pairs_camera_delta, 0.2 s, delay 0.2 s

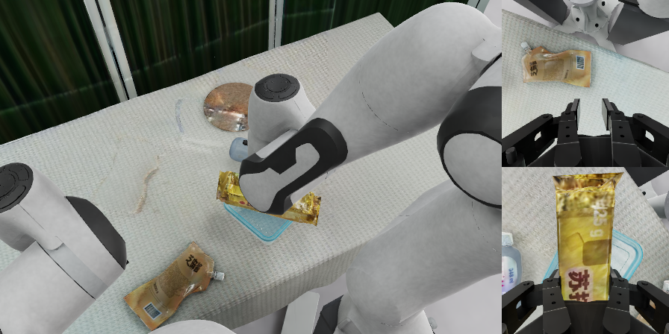R 36 61 1023, -1 56 83, -26 80 -54, 44. L -250 184 823, 6 49 87, -68 66 -33, 27. Camera 981, 0 -55 -83

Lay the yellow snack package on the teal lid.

R: position x=-7 y=+1 z=+5 rotation rx=-0.1 ry=+0.8 rz=+0.2 grip=-40 | L: position x=+0 y=+0 z=+0 rotation rx=+0.0 ry=+0.0 rz=+0.1 grip=+1
